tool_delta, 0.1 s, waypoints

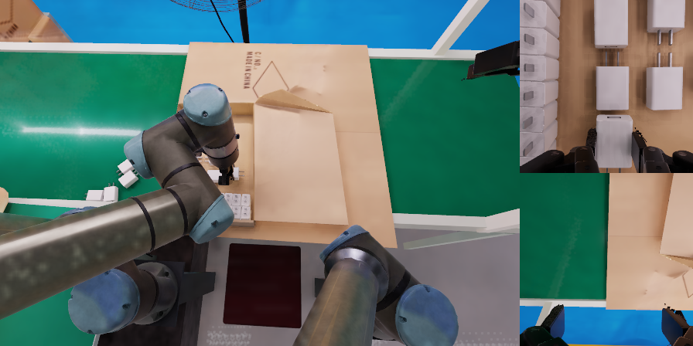R 369 323 290, 3 86 51, -100 1 4, 87. L -99 664 260, 0 100 0, 2 0 100, 33. Camera 750, -2 93 36, 100 2 0

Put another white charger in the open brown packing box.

L497499505500500499467
